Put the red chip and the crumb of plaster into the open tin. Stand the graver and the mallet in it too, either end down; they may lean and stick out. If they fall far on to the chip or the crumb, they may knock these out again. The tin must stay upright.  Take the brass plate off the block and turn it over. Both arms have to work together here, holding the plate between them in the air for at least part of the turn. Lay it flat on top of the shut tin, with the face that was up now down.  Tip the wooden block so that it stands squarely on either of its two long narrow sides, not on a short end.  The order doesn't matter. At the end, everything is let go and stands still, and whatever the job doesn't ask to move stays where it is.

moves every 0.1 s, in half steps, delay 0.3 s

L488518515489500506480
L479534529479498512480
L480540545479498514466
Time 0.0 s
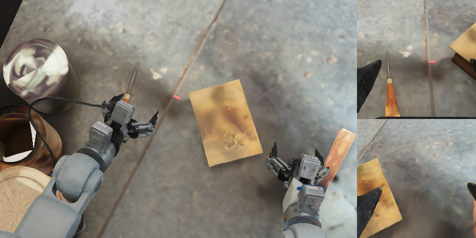C576 R577775305513557581598502483101e563721153 L483779334539558572589497454101e414725200

L488550545479498512477e432506631
L502560535479498512475e400484655
L508568529482502515485e429482646
L530568519487504511486
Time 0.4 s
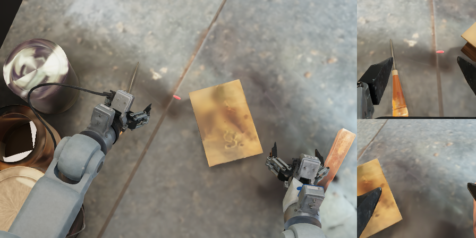C576 R577775305513557581598502483101e563721153 L480787340533571562590496456066e412728213

L533564516490502508493
L541562507491500505495e528512554
L541560507493500505500e525508553
L543560506495500504500
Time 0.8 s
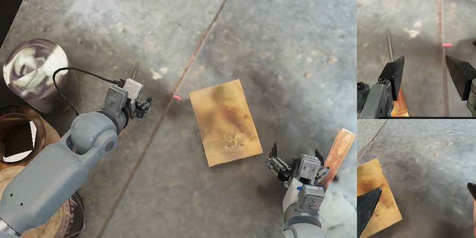C576 R577775305513557581598502483101e563721153 L483800345528579554590499456048e404727235

L541556507
L526536501496500501500e513500536
L520530501e504496541
L520528508499502504500
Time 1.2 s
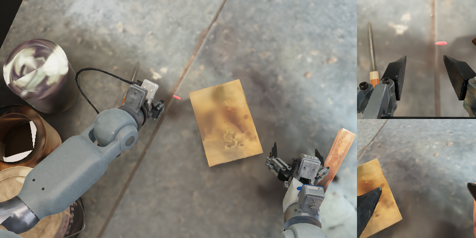C576 R577775305513557581598502483101e563721153 L492811346526582551590499457046e410729243

L523532500
L520524501
L510514503e496492531
L509512501498500501500e491488535
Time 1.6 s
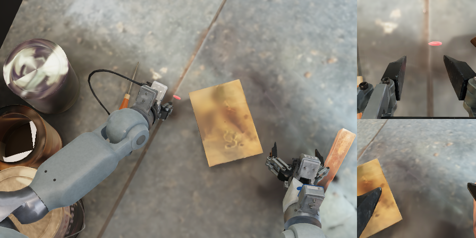C576 R577775305513557581598502483101e563721153 L496817347525583550590499456046e412730249

L506512504
L511512500
L511512500
L511512500e501492527
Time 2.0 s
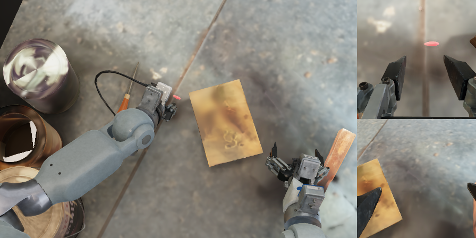C576 R577775305513557581598502483101e563721153 L498820347525584549590499456046e413729253

L511512502e499490532
L503508503
hold
hold
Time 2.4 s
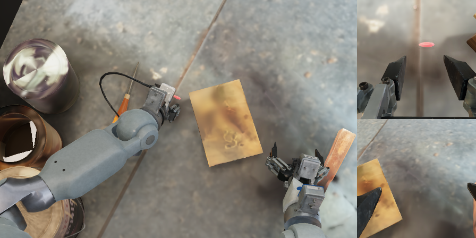C576 R577775305513557581598502483101e563721153 L500822347525584549590499456046e414729256

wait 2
L501504504
L504508505
L506512506498500501500
L508512506e506494523
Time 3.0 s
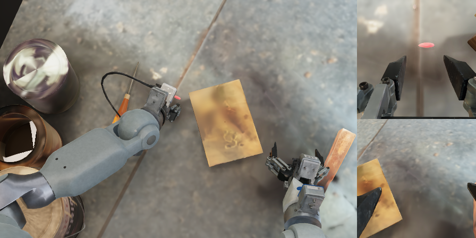C576 R577775305513557581598502483101e563721153 L500823348524584549590499456046e415728258

L507512508e504492528
L505512509
L505512507
L508512504
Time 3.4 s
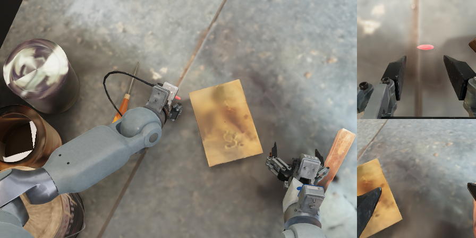C576 R577775305513557581598502483101e563721153 L502825349524584548590499457046e416728261

L506510506
L506512506e506494521
L507512508e506492523
L505510509
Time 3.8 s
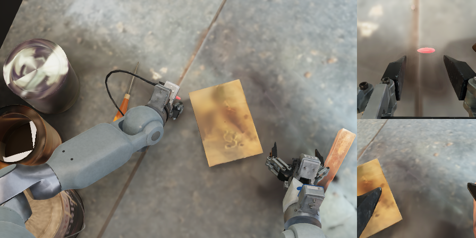C576 R577775305513557581598502483101e563721153 L502827350524584548590499457046e418727263

L504512505
L507514502
L505514502
L503512503
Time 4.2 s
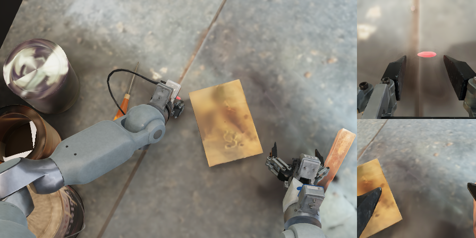C576 R577775305513557581598502483101e563721153 L504829352524584548590499457046e419727266

L503512503
L503512501e505496513
L502512499e503496514
L500512500
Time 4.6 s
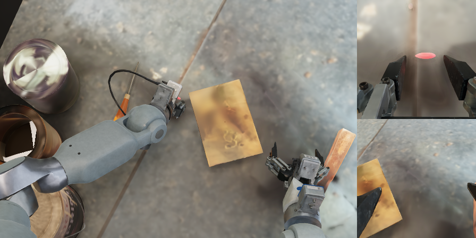C576 R577775305513557581598502483101e563721153 L504832352524584548590499457046e421727267

L497516497
L500500500500500500500
L500500500
hold
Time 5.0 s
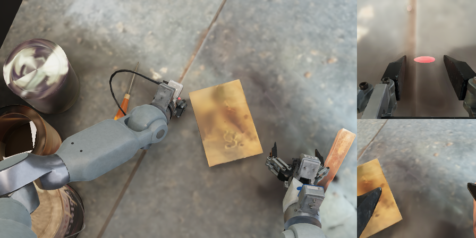C576 R577775305513557581598502483101e563721153 L505833354525583549590499457046e421726269

hold
hold
L501502496
L501504491
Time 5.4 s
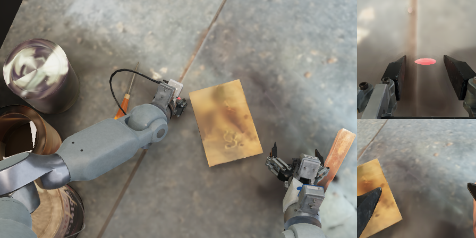C576 R577775305513557581598502483101e563721153 L505833354525583549590499457046e422726269

L502502493498500501495
L500502494498500501495
L500502494498500501492
L499504496498500501492
L497504497498500501492
L496502499500500500492
L494502500500500500492
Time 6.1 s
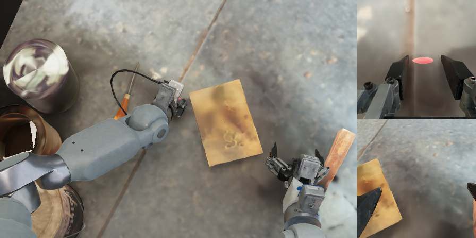C576 R577775305513557581598502483101e563721153 L506833353525584549590499456037e422726269

L494502500500500500492
L496502499500500500492
L496502499501500502492
L496502499501500502492
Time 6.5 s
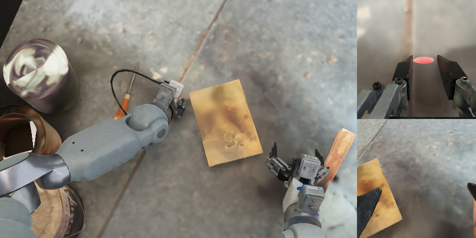C576 R577775305513557581598502483101e563721153 L506833353525584549590498456027e422726269

L497502499500500500492
L499502498500500500495
L499502498500500500495
L497486497500500500506
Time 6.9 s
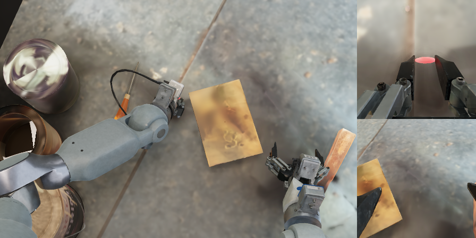C576 R577775305513557581598502483101e563721153 L505833353525584549590499456024e422726269

L496470495
L499450492
L507436489
L507444489
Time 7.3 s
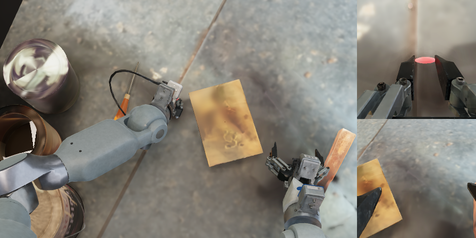C576 R577775305513557581598502483101e563721153 L503832352523585548590500457024e419726268

L509454490e475486507
L511472496e487488511
L513484502
L516488503
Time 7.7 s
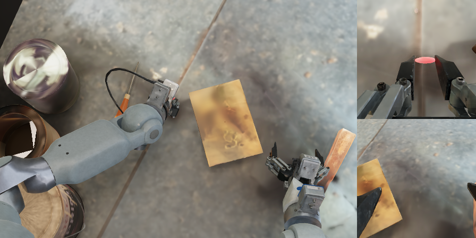C576 R577775305513557581598502483101e563721153 L501823349523585548590499457024e414724267

L514490503
L514490503
L510494503
L506496500
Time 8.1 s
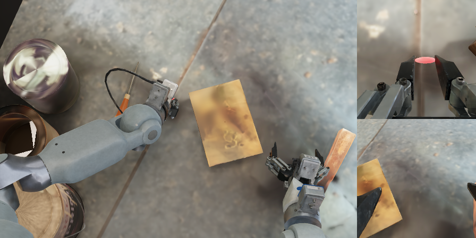C576 R577775305513557581598502483101e563721153 L501821349524584548590499457024e412723268

L504498499
hold
hold
hold
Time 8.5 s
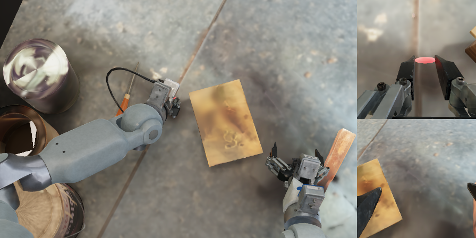C576 R577775305513557581598502483101e563721153 L503821350525584549590499456024e412723268

L487490494499504503500
L473482489498510505500
L454472485496514508500
L450466478496518508500
L449462476496518508500e432442524
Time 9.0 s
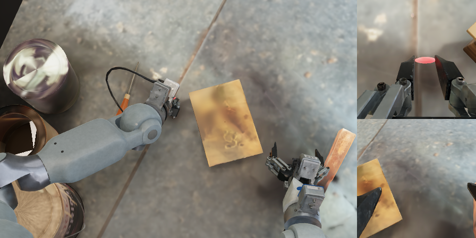C576 R577775305513557581598502483101e563721153 L500819349525584547589500454024e409721269

L450464473496518508500e434434530
L450460480498520507500
L451460477496520508500
L448462478496520508500
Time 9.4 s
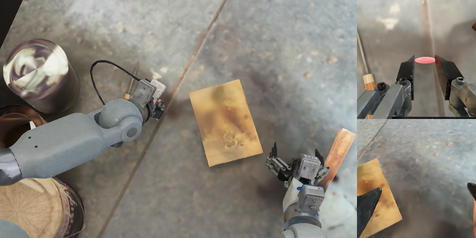C576 R577775305513557581598502483101e563721153 L489812344525587542582503443024e397712271

L450460480498520507500e450426520
L446462479497518510500e454422521
L450460478496520508500
L450462478496520508500
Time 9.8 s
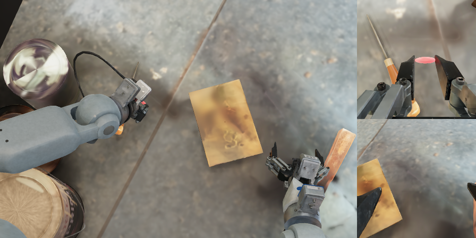C576 R577775305513557581598502483101e563721153 L478805340526590536574505433024e386699274

L444462480497518510500
L448462478496518508500
L448462480498518507500e468428501
L444464480499518509500e471428497
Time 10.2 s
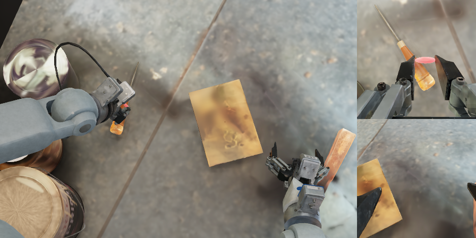C576 R577775305513557581598502483101e563721153 L467797335525592529563507423024e377685275

L446462479497520510500
L446464479497520510500
L445466482497518510500
L441472479496518508500
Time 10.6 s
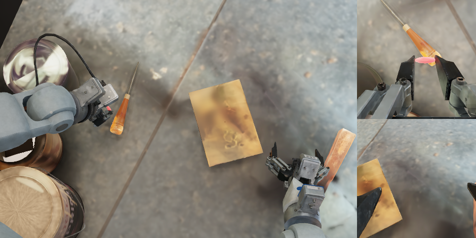C576 R577775305513557581598502483101e563721153 L457790330524594524552508415024e371672273

L439472479496520508500
L436476481497520510500
L438478482497520510500
L436482481495520510500
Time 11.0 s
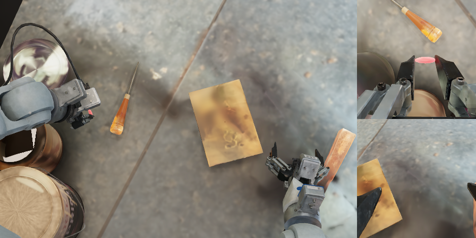C576 R577775305513557581598502483101e563721153 L445784325521596518539508408024e366662268

L434484481497520510500
L434490483497520510500
L432494482495520510500
L431498484495520510500
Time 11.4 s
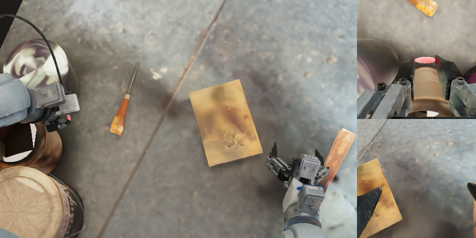C576 R577775305513557581598502483101e563721153 L432780321517598512523508403024e363654263

L427500486497520510500
L428506483497520510500
L426510482496520512500
L427510481496520512500
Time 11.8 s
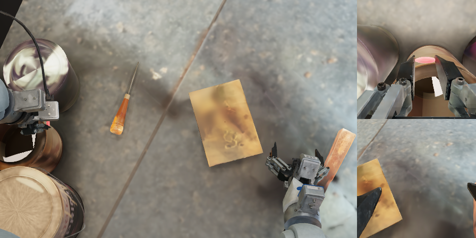C576 R577775305513557581598502483101e563721153 L419779317513599507507506400024e362649259

L432508482495518510500
L453506487496510506500
L461506493498508505500
L459506491498512507500
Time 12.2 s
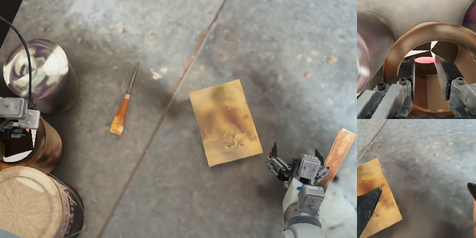C576 R577775305513557581598502483101e563721153 L406781314506600503491503400024e361646256

L458506490498510507500
L467504491498508505500
L476504494497504503500
L480502497499504503500
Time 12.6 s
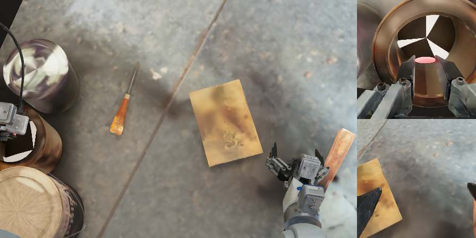C576 R577775305513557581598502483101e563721153 L399782312503600501484502401024e361644255

L480502497
L479502495499504504500
L477504495499504504500
L482502496499504503500
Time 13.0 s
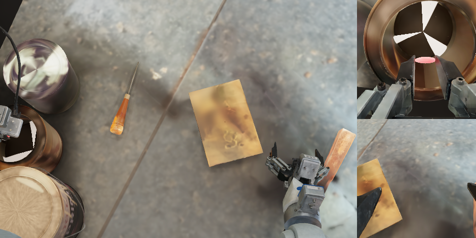C576 R577775305513557581598502483101e563721153 L396782311502600500481500402024e361643255

L480502497499504503500
L486502497
L490500497
L493500498
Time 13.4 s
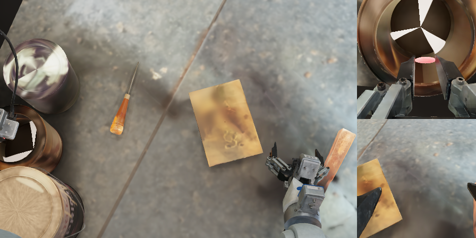C576 R577775305513557581598502483101e563721153 L393783310501600499478500403024e361643254

L496500499
L496500499
L496500499
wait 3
L499514503501500502490
L499530504
L503550503
L499560503
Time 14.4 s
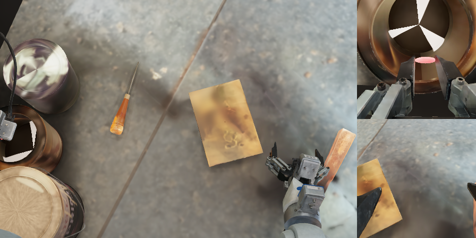C576 R577775305513557581598502483101e563721153 L392783310500600499477499403024e361644255

L496566499
L493566498
L495566498
L497566497
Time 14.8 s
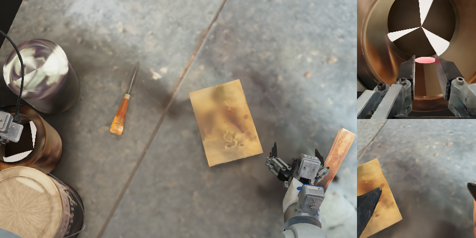C576 R577775305513557581598502483101e563721153 L393795311500600500477500403024e362650260

L497566497
L495564498
L489558500
L484550502
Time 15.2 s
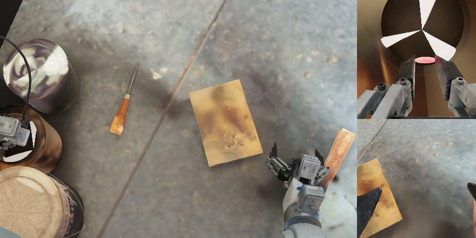C576 R577775305513557581598502483101e563721153 L393808311500600500477500403024e365659265

L485530501
L490524501
L494526502
L496528499
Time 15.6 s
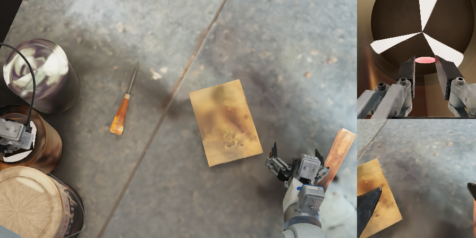C576 R577775305513557581598502483101e563721153 L391817311499600499477499403024e367665268

L494520500
L496516499
L500516500
L502518499
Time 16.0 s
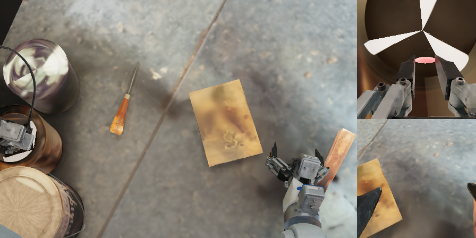C576 R577775305513557581598502483101e563721153 L390822312499600499477499403024e368669269

L502516499
L499516498
L501512497
L501506497500500500514
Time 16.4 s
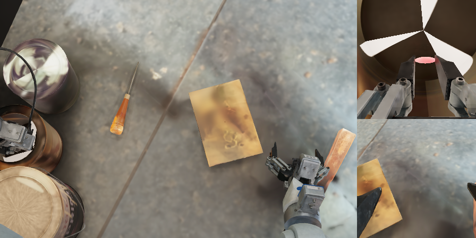C576 R577775305513557581598502483101e563721153 L389825312499600499477499403024e369671270

L502502499500500500513e499508492
L502502499500500500511e499508492
L505500502
L503500503
